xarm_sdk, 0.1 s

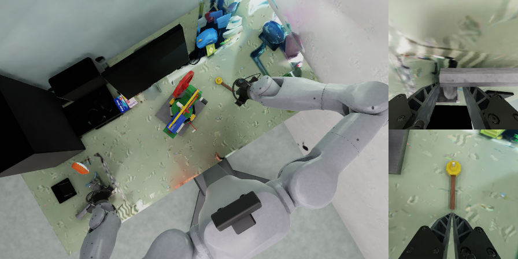R 341 -284 40, 31 15 -94, 43 -90 0, 0. L 278 503 16, 53 20 -82, -29 96 4, 37. Camera 247 5 1154, 4 -2 -100, -50 -87 0
right.set_servo_cartesian([340.6, -283.7, 40.0, 180.0, -20.2, 25.4])
right.set_gripper_position(0)
left.set_servo_cartesian([277.8, 503.4, 15.8, 177.4, 34.4, -164.4])
left.set_gripper_position(382)

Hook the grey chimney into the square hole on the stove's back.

right.set_servo_cartesian([340.5, -284.0, 39.9, 180.0, -20.2, 25.5])
left.set_servo_cartesian([279.5, 502.8, 14.2, 177.4, 34.4, -164.3])
left.set_gripper_position(391)
